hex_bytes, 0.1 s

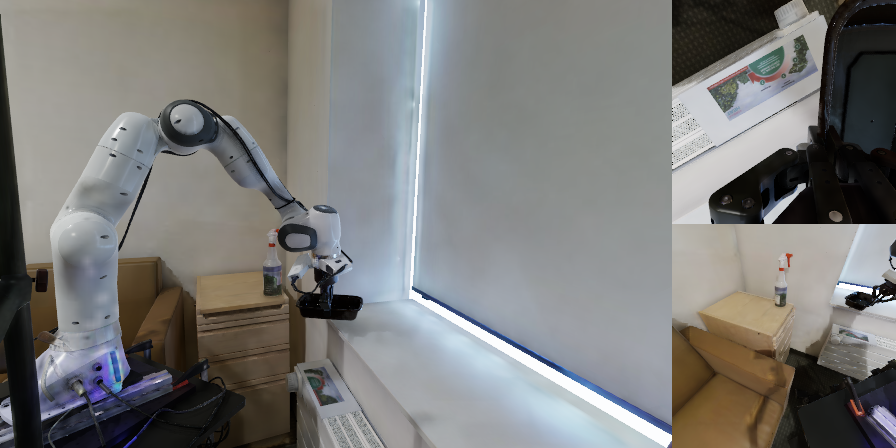R -19 409 1022, 3 97 22, 14 -23 96, 11. Camera 531, 0 12 99, 100 -2 0

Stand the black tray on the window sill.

761835813800800800FFF
